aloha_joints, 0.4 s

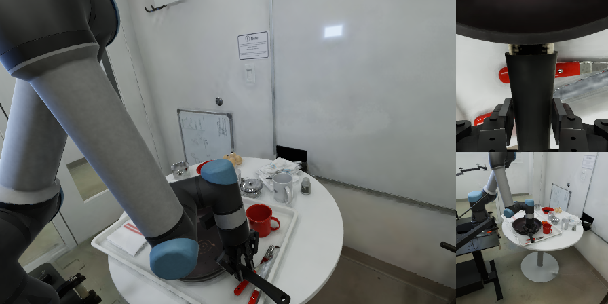R joints -227 -54 132 -172 -98 -123, 379 -267 80, -5 -16 -99, 97 -25 -1, 30. Camera 67 -510 611, 71 56 -43, 56 -82 -12
[-3.965, -0.950, 2.299, -3.005, -1.719, -2.147, 0.35]

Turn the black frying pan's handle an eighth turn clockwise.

[-4.001, -1.010, 2.478, -3.086, -1.741, -1.839, 0.00]
